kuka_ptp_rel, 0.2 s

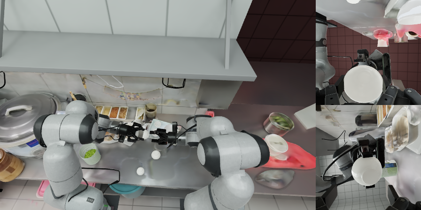R joints 8 3 0 -153 98 101 -63, 382 -1 231, 8 99 -12, -8 -11 -99, 88. L joints -10 18 11 -137 -80 86 -24, 403 42 213, -17 -98 -8, 98 -17 3, 67. Camera -130 -54 1144, 65 1 -76, 4 -100 2

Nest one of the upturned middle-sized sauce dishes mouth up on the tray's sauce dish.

R: PTP_REL {A1 -0.09, A2 0.07, A3 0.01, A4 -0.02, A5 -0.06, A6 -0.05, A7 -0.05}
R: GRIP(88.1)
L: PTP_REL {A1 -2.60, A2 -1.10, A3 -0.18, A4 3.05, A5 4.28, A6 5.70, A7 -3.45}
L: GRIP(27.3)
